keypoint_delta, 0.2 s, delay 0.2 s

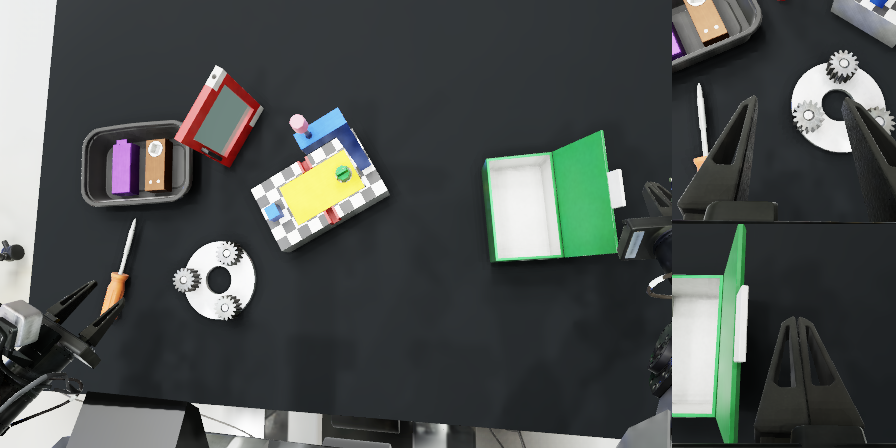R 243 565 96, -4 63 77, 100 -1 6, 0. L -470 554 -32, 36 57 74, 90 0 -44, 49. Camera 730, -22 97 11, 98 22 0

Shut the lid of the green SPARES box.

R458509495499502498499502497 L500500500497500502505500498
